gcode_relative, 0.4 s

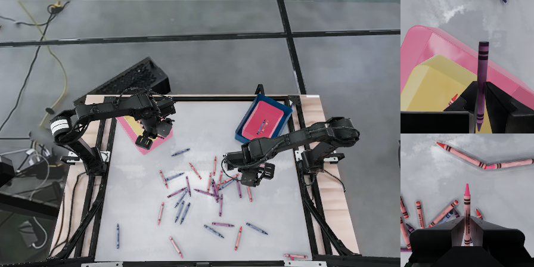R -27 -184 82, 0 -1 -100, -28 -96 1, 7. L 129 204 107, 0 0 -100, -93 36 0, 7. Camera -296 10 1036, 42 0 -91, -1 -100 0

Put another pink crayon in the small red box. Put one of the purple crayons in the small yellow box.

T1 G91 G1 X97.4 Y-38.0 Z24.1 A0.1 B-0.2 C-6.8 S0.0
T2 G91 G1 X76.7 Y48.9 Z-21.3 A0.5 B0.7 C-26.6 S0.0
